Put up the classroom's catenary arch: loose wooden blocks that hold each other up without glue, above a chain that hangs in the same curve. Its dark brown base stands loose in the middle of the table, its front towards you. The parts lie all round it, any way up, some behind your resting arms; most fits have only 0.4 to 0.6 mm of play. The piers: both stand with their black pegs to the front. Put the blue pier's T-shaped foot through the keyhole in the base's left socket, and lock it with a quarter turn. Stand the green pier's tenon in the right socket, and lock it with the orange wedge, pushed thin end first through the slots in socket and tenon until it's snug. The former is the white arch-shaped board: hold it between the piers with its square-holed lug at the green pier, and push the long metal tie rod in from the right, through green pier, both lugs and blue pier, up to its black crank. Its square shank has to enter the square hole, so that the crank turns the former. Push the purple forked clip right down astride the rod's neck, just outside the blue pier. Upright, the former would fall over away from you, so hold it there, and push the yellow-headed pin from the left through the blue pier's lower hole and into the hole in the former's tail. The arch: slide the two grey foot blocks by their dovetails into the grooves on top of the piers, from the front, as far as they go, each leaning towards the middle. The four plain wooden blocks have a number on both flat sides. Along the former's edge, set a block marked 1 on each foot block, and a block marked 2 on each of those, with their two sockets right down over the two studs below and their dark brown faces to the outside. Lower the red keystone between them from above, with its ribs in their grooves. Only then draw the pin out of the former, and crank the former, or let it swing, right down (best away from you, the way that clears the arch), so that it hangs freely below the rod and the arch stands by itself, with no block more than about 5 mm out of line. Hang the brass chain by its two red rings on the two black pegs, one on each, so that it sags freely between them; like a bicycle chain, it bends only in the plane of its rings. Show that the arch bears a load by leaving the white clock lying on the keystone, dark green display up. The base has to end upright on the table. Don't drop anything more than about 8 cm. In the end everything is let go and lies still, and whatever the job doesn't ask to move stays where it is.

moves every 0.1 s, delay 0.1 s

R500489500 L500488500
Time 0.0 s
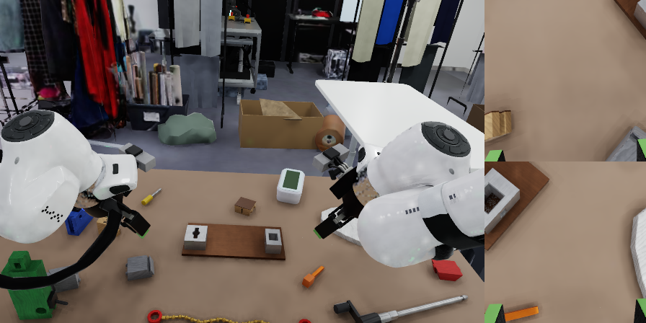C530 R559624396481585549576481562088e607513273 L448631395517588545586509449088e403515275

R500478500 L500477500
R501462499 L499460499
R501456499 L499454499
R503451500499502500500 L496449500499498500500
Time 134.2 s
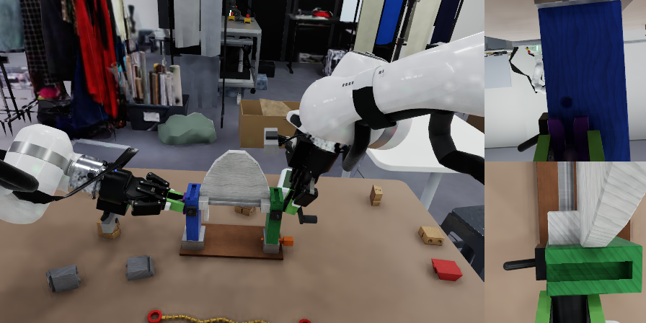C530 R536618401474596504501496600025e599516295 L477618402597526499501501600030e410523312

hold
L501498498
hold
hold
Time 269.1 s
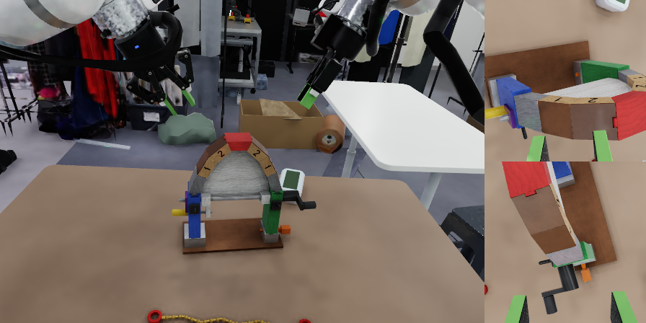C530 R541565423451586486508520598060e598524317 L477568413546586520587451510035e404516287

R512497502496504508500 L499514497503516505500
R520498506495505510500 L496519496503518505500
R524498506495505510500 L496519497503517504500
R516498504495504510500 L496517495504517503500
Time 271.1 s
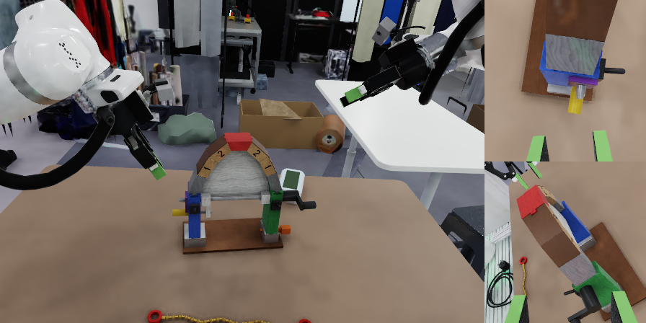C530 R562563427413548489516549586060e610523316 L464601403546588509532493406035e399516285

L497517494509513500500
L498512497506508499500
R500498500500500501500 L502509499503504500500
L504507500502503500500
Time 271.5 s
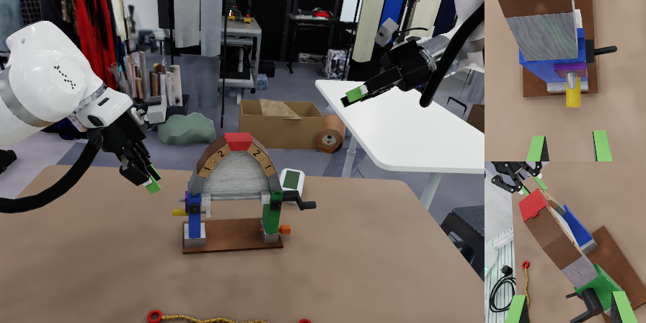C530 R563563427412546490516550585060e610523316 L463607401548587511517503402035e398516284

L504510501502503500500
L504509501
L503508501501502500500
L503506501
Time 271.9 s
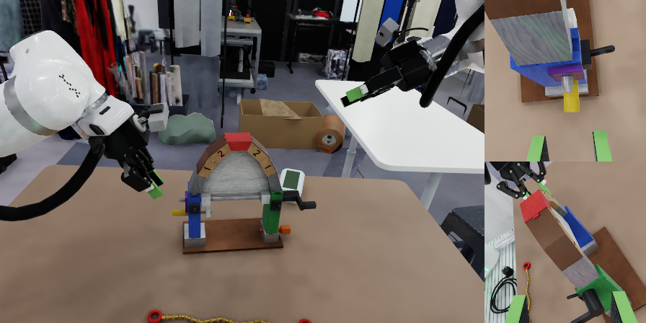C530 R563563427411545490515550585060e610523316 L464610401549587511514505401035e399516285

R501500500499501501500 L503508501501502500500
L503506501
L502503501
hold
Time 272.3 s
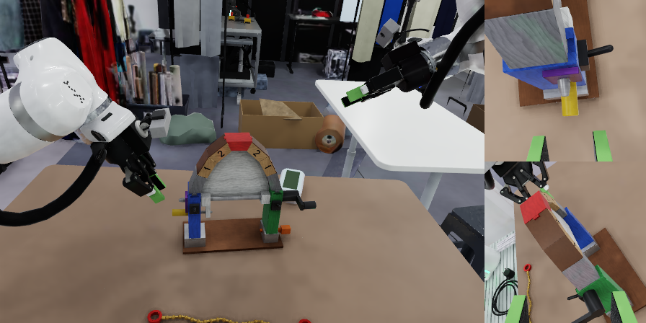C530 R563563427411544490516551585060e610523316 L465612401549586511511507401035e399516286

hold
hold
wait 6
L506511501
L511519503
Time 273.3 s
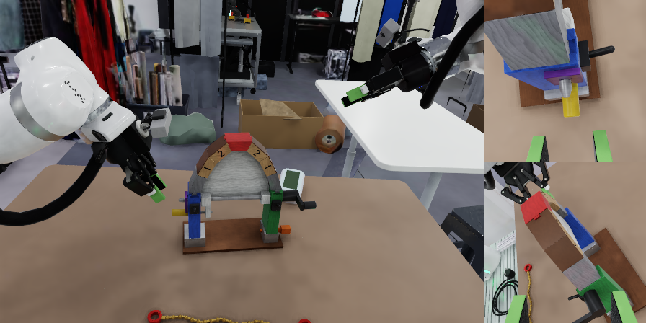C530 R563563427411544490516551585060e610523315 L465613401549587511511506401035e400516286

L512522504
L509516503
L506509502
L506509502
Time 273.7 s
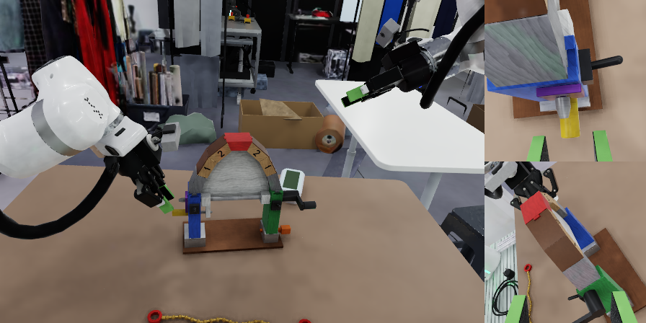C530 R563563427411544490516551585060e610523315 L469620402549587511511506401035e404517291

L505508502
L504506501
L503504501
L504505501
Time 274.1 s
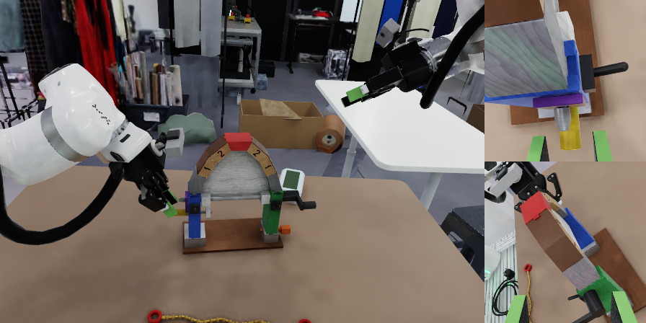C530 R563563427411544490516551585060e610523315 L471623403549587511511506401035e406517292

L504505501
L503504501
L501502501
L501502501
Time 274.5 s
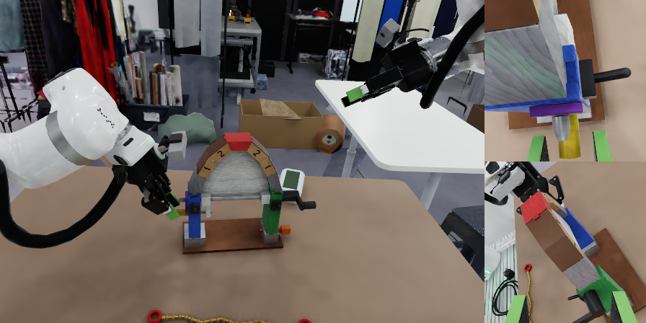C530 R563563427411544490516551585060e610523315 L472625403549587511511506401035e408517293

hold
hold
hold
hold
L500500500500500500465
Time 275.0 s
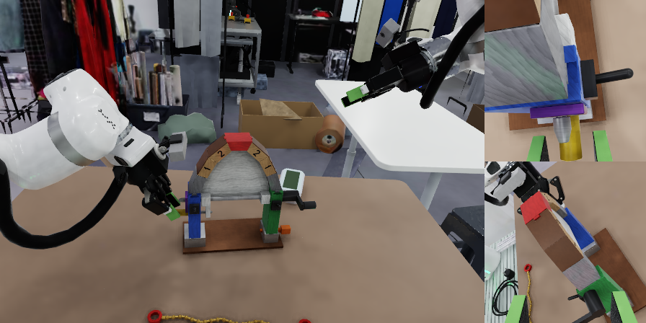C530 R563563427411544490516551585060e610523315 L472625403549587511511506401035e408517294

L500501500500500500465
L500501500500500500467
L500500500500500500477
L500500500500500500486
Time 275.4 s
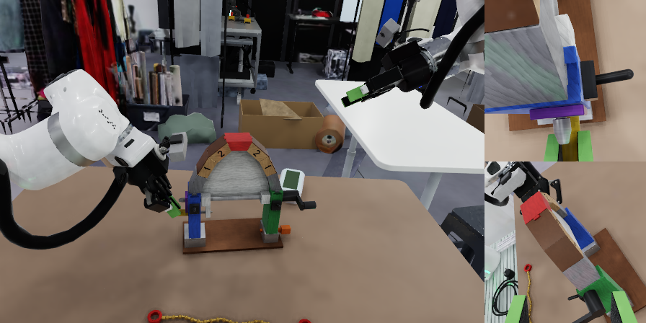C530 R563563427411544490516551585060e610523315 L472626403549587511511506401014e408517294

L500500500500500500486
L498500500500500500486
L497500499
L495500499
L493500499
L492500498
L491500498
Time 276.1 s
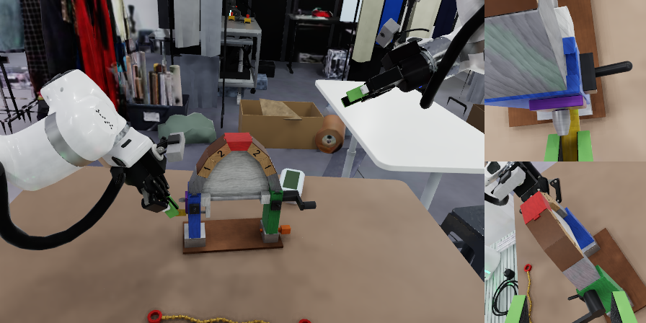C530 R563563427411544490516551585060e610523315 L471626403549586511511506401014e407517293

L490500498
L490499498
L489499498
L488500498
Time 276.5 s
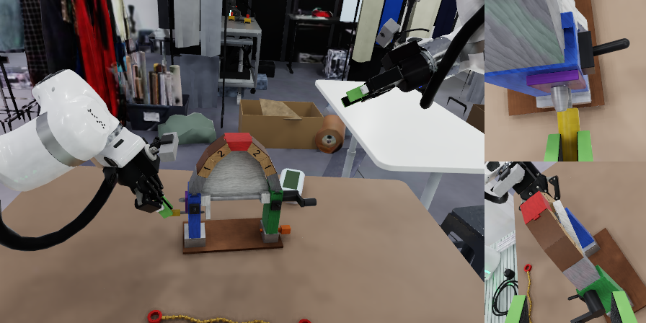C530 R563563427411544490516551585060e610523315 L468626402549586511511507401014e406517292

L486500497
L485500497
L490499497
L492499498
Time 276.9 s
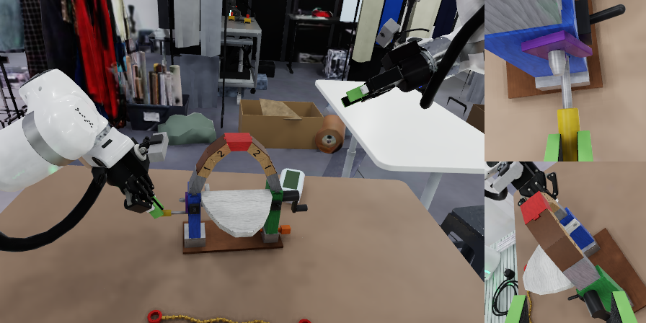C530 R563563427411544490516551585060e610523315 L462626402549586511512507401014e404517291

L493500498
L490500498
L491499497
L493499497
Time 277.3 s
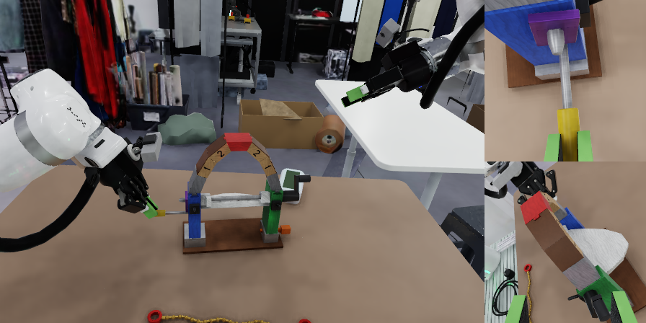C530 R563563427411544490516551585060e610523315 L459626401549586512512507401014e403516290

L494499497
L492500498
L494500498
L498500498
